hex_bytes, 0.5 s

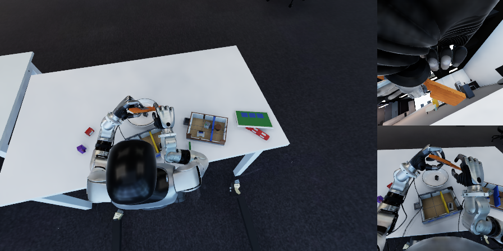R -147 618 436, -57 42 70, -17 78 -61, 24, tips -12 -78 133, -12 -115 131, 0 -81 80, 14 -82 76, 29 -85 72. L -191 594 419, 98 20 -7, 21 -78 59, 13, tips -4 79 131, -8 106 129, 0 80 79, 14 84 74, 31 84 74. Camera 831, 0 87 50, 100 0 0

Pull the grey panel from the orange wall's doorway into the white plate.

7FE7EF7F58347F57FCACB7FC80C8047FD7F38038008008008008008008008008007FB8018018007FD806FFF800800800800800800800800800800800800800800800
